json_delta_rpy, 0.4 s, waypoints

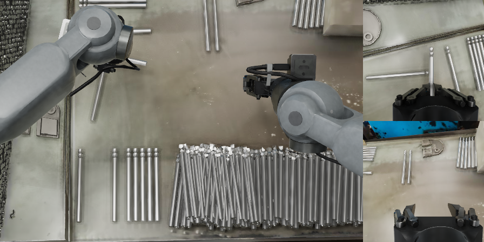R 559 -225 115, 53 9 -84, 3 -100 -9, 70. L 636 89 60, 29 5 -96, 93 -24 27, 10. Camera 112 -49 1229, 31 -1 -95, -2 -100 0

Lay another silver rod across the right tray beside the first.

{"right": {"position": {"x": 0.0, "y": 0.1, "z": 0.1}, "rotation": {"roll": 0.1, "pitch": 0.0, "yaw": 0.0}, "grip": 0.78}, "left": {"position": {"x": 55.9, "y": -6.4, "z": -38.4}, "rotation": {"roll": -2.6, "pitch": -1.8, "yaw": 15.3}, "grip": 0.00}}
